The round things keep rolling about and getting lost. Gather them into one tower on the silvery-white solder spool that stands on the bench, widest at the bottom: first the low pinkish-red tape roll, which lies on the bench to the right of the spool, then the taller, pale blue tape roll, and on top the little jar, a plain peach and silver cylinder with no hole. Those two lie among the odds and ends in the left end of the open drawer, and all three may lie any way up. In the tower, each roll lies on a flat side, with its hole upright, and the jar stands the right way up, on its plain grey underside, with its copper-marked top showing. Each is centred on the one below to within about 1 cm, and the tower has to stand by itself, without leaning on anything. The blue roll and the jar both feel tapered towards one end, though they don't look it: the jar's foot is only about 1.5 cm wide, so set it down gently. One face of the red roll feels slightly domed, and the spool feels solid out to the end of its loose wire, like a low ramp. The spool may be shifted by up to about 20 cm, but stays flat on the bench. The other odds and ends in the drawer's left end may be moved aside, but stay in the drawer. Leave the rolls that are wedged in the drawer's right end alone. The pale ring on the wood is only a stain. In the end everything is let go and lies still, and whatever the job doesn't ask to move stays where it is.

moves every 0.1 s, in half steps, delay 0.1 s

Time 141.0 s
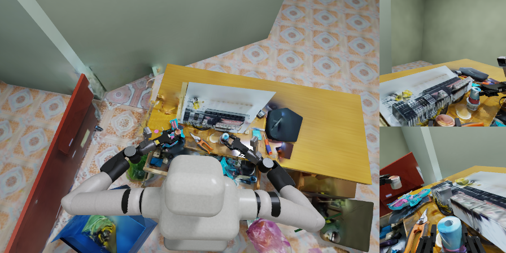C567 R543776353422507562562527574046e615728247 L476760355585514551553486416037e380714261

hold
hold
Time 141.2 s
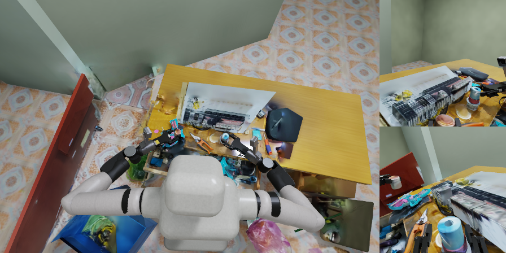C567 R543776353422507562562527574054e615728247 L476760355585514551553486416037e380714261

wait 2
L516502500501502498490
L533502500
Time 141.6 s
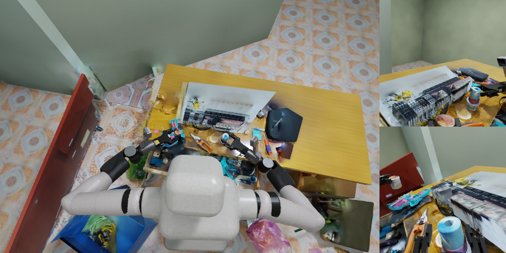C567 R543776353422507562562527574054e615728247 L476760355585514551553487416037e380714261

L566504500502502493490
L589502501504502493490
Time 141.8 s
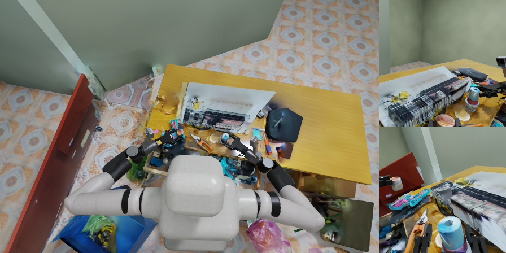C567 R543776353422507562562527574054e615728247 L480761355585513551552487416037e382718262

R514498488 L617498498503502489490
R527496477 L630492499503500487490
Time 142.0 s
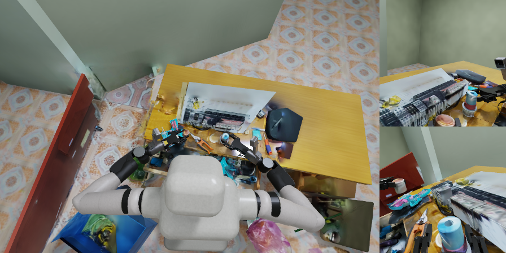C567 R543775352422507562562527574054e615727247 L490761355586511550551487415037e386726263

R556486470498500484500 L639486497500500484490
R578476467495502470500 L639484495500500484490e595590510
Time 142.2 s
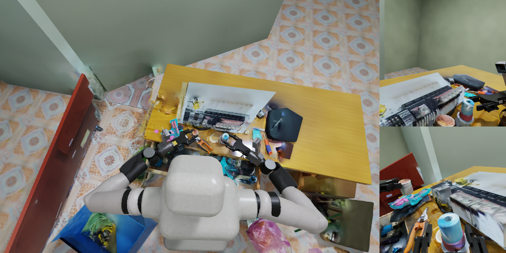C567 R547775350423508563563526573054e617723246 L503761355586507551551485415037e393735264

R589478470497490462500e557362515 L637488496500502484490e604584512
R583494468494478460500e541370535 L637492496500504482490
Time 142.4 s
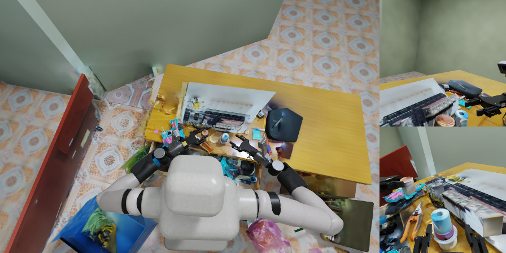C567 R556772348424517563565519573054e623710246 L517760354586502550550483415037e402743266

R582500474497482462500 L621504497501510485490
R571506468499484463500 L607510499501512487490
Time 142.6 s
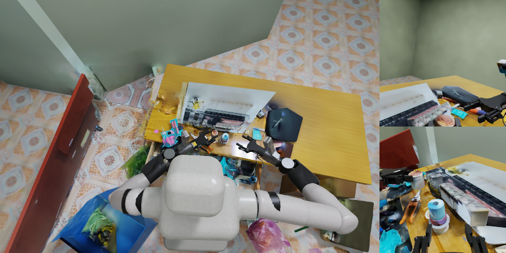C567 R565770346423527558562511577054e627700248 L530760353587497549547480414037e412750268

R557508464497490472500 L577514502502510491490
R552496477500500482500 L558512500502510493490
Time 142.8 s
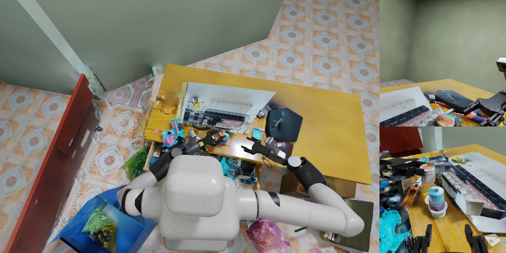C567 R571771342424538553558503581054e627696245 L539761353589493545543479412037e420753271

R524492488500502492500 L527508502
R507496496e493508481 L511502502e514506497
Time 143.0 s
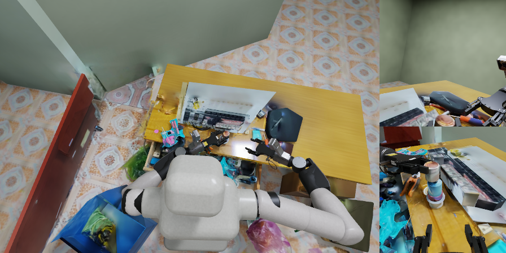C567 R575771340426542553559500581054e625697240 L543762353590491543540479411037e424754273

Le506504492
hold
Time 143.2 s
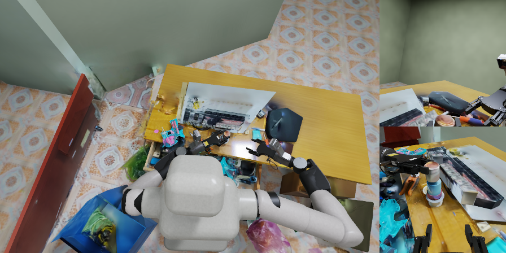C567 R576770340427542553559500581054e625697239 L544762354590491542540479411037e425754273

hold
hold
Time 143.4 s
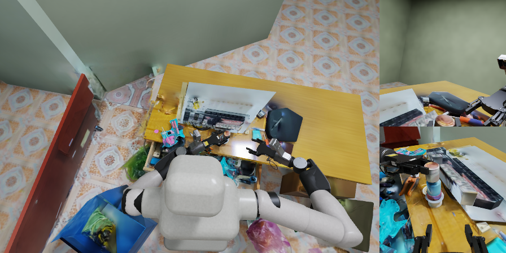C567 R576770340427542553559500581054e625698239 L544762354590491542540479411037e425754273

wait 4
L499502502500500502490
L495504505
L495506505
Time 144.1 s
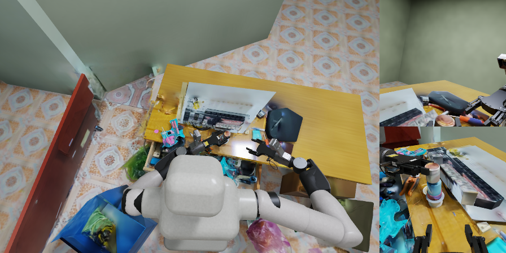C567 R576770340427542553559500581054e625698238 L544762353590492542539479411037e425755273

L497510505
L499510504
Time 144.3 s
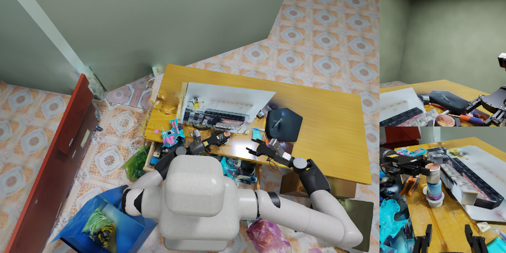C567 R576770340427542553559500581054e625698238 L544763354590492542540479411037e425754273

L500508502
L500506500
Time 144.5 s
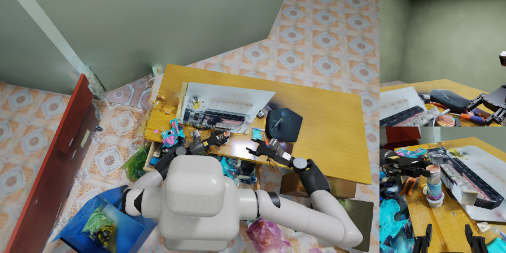C567 R576770340427542553559500581054e625698238 L544765354590492542540479411037e425755273

L500506500
hold
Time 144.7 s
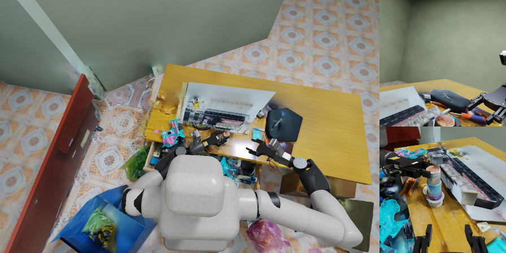C567 R576770340427542553559500581054e625698238 L544765354590492542540479411037e426755273

hold
L500502500502500501518
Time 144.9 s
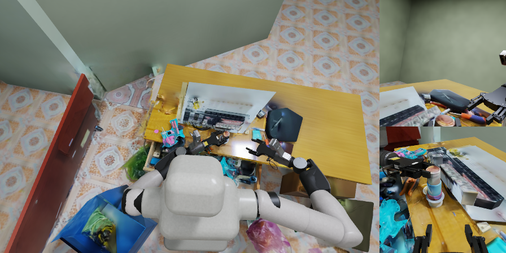C567 R576770340427542553559500581054e625698238 L544765354590492542540479411037e426755273

L500502500502500501518
L500500500500500500514
